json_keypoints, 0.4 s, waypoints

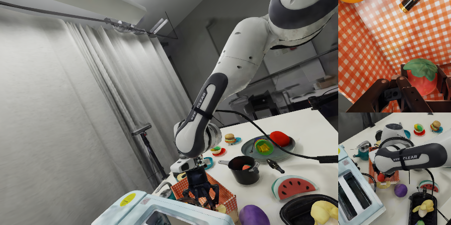R 675 129 52, -3 33 -95, -88 -45 -13, 41. Camera 343 449 469, 66 -75 -6, -69 -58 -44
{"arm": {"points": [678.6, 89.8, 165.6, 702.1, 142.5, 56.2, 648.6, 115.3, 48.3]}}

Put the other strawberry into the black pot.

{"arm": {"points": [654.6, 14.1, 266.2, 665.0, 48.4, 151.2, 644.8, 44.2, 150.0]}}
